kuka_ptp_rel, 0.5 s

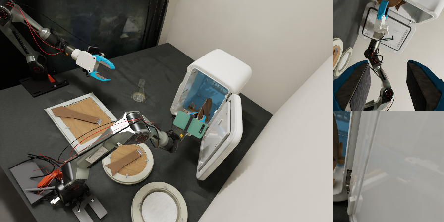R joints -21 128 -73 -35 -54 145, 660 -281 143, 93 33 -16, 36 -90 25, 30. L joints 52 65 -20 51 -54 -15, 277 60 228, 54 -84 -1, 36 22 91, 49. Camera -44 -707 863, 52 50 -69, 83 -50 27

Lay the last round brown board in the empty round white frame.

R: PTP_REL {A1 0.16, A2 -0.37, A3 0.16, A4 0.57, A5 -0.03, A6 -0.09}
R: GRIP(0.0)
L: GRIP(49.7)
